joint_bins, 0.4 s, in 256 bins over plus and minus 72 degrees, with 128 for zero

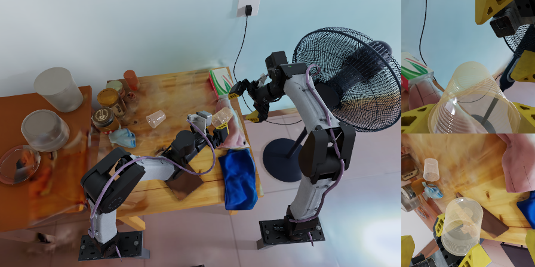R joints 5 109 102 -70 -40 40, 394 -168 189, 12 66 -74, -46 -63 -63, 94. L joints -49 113 53 57 -3 -17, 361 -88 151, 70 -71 -5, -67 -68 30, 59. Camera -99 -6 903, 49 -2 -87, -7 -100 -2

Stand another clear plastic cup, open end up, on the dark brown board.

128 96 112 128 164 103 255 129 125 148 70 129 148 148
